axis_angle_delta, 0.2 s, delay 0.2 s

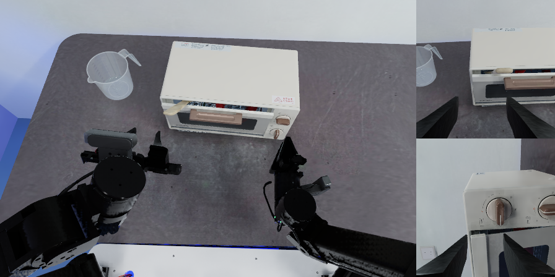R 318 -167 174, 100 -8 -2, -2 5 -100, 33. L 259 139 321, 90 -12 -41, -13 -99 0, 47. Camera 38 7 774, 43 3 -90, 3 -100 -1

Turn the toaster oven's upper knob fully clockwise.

done
